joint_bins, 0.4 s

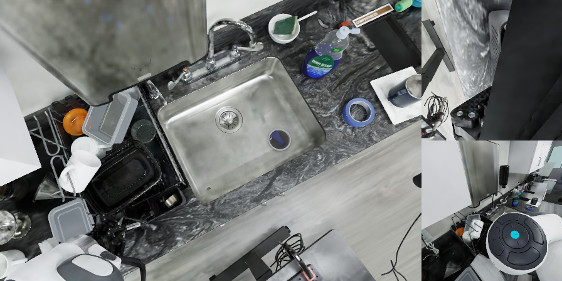R joints 38 25 -9 -106 -16 127 140, 575 251 190, 9 -27 -96, 97 -20 15, 7. Camera 491 14 975, 19 -12 -97, -56 -83 0

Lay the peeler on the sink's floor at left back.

130 134 125 146 135 109 157 0
